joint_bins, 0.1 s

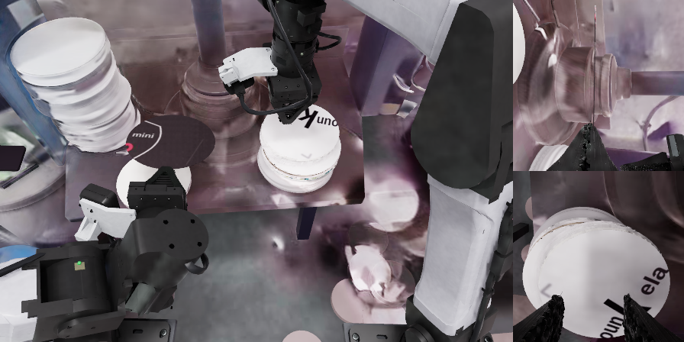R joints 30 111 107 -82 -1 -71, 326 -37 154, 4 4 -100, 98 18 4, 40. L joints -67 38 8 -1 -71 -113, 211 139 135, 98 11 -17, 18 -10 98, 1. Camera -82 -3 552, 58 2 -81, 2 -100 -1

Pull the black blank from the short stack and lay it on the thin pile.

127 127 126 129 128 127 109 143 115 130 118 145 134 0
